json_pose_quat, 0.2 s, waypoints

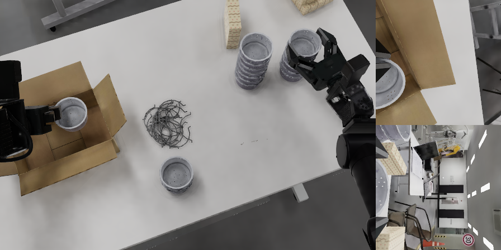R 630 -374 146, 97 24 1, 24 -97 0, 77. L 615 225 136, 43 -39 -82, -33 -91 26, 7. Camera 152 48 1105, 34 -10 -94, -28 -96 0
{"right": {"position": [0.630, -0.374, 0.146], "rotation": [0.085, -0.699, -0.087, -0.705], "gripper": 0.077}, "left": {"position": [0.615, 0.225, 0.136], "rotation": [0.172, 0.944, -0.127, 0.249], "gripper": 0.007}}

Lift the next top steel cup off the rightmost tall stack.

{"right": {"position": [0.630, -0.373, 0.166], "rotation": [0.085, -0.701, -0.087, -0.702], "gripper": 0.066}, "left": {"position": [0.614, 0.224, 0.098], "rotation": [0.173, 0.945, -0.126, 0.246], "gripper": 0.000}}
